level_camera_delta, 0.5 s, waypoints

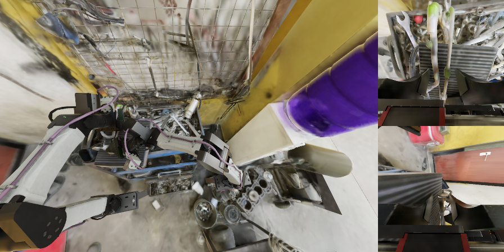R -303 576 122, -78 35 -52, -41 -91 0, 46. L -319 581 254, 0 86 51, 100 -3 5, 72. Camera 731, 8 90 42, 100 -8 0

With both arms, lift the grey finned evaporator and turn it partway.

R494501498499501500454 L499500500500500500428
